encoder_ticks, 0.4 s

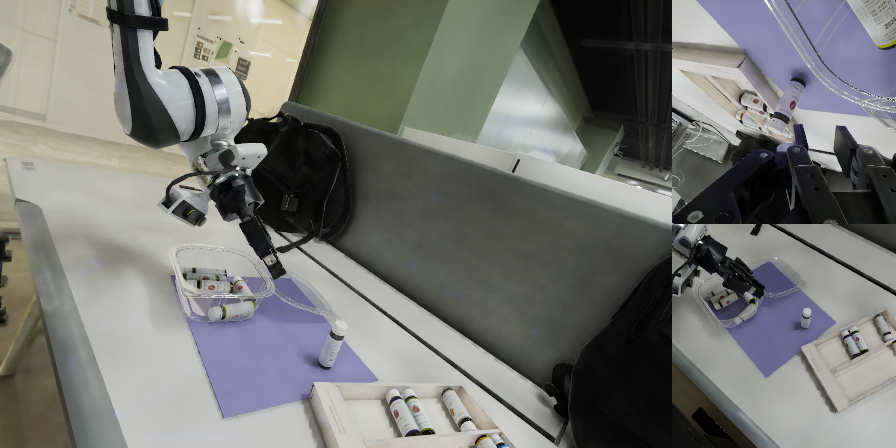R joints 54 33 -27 -130 -58 133 117, 498 59 106, 30 -75 -59, 69 60 -41, 27. Camera 127 -320 345, 76 61 -24, 65 -68 34
2664,2423,1735,574,1392,3565,3384,27

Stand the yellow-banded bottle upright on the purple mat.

2687,2346,1718,468,1198,3678,3353,26
